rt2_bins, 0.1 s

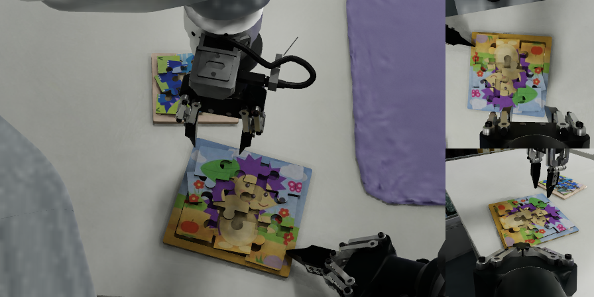R 376 -1 13, 49 65 -57, 80 -60 0, 0. L 507 78 38, -1 -5 -100, 22 97 -5, 53. Camera 6 195 851, 52 -13 -85, -7 -99 11

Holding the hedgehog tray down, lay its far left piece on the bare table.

0 128 128 128 128 128 128 255 128 128 126 128 128 128 108
